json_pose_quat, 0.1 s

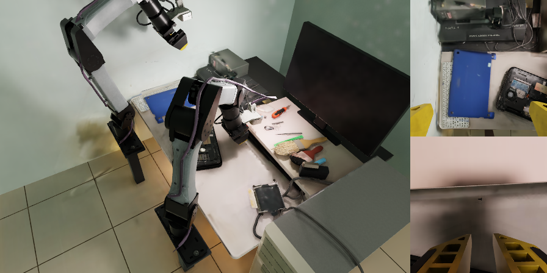R 336 -62 53, 28 -7 -96, -10 -99 5, 21. L 280 271 303, 48 -1 -88, 0 -100 1, 94. Camera -123 -568 787, 36 58 -73, 84 -53 -1
{"right": {"position": [0.336, -0.062, 0.053], "rotation": [0.031, 0.989, -0.044, 0.141], "gripper": 0.021}, "left": {"position": [0.280, 0.271, 0.303], "rotation": [0.005, 0.969, 0.002, 0.248], "gripper": 0.094}}

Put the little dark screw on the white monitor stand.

{"right": {"position": [0.342, -0.057, 0.059], "rotation": [0.015, 0.986, -0.051, 0.160], "gripper": 0.020}}
